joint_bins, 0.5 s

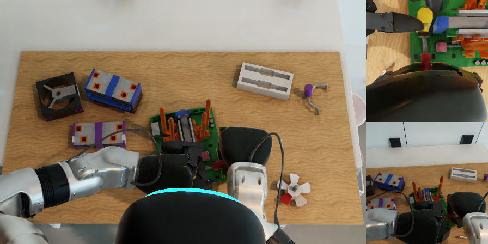R joints -10 -14 45 -10 -78 50 34, 264 -51 37, -5 27 -96, 97 25 2, 12, tips -29 76 133, -27 94 125, -56 40 57. L joints -41 51 -78 -7 102 2 39, 246 8 84, 66 -38 -65, -50 -87 1, 12, tips -1 73 129, 3 91 131, 43 42 57. Camera 0 0 859, 38 4 -92, 9 -100 -1

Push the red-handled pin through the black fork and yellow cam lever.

128 133 132 130 122 133 128 0 128 128 128 128 128 128 128 128 128 128 128 128 128 128 128 128 0 128 128 128 128 128 128 128 128 128
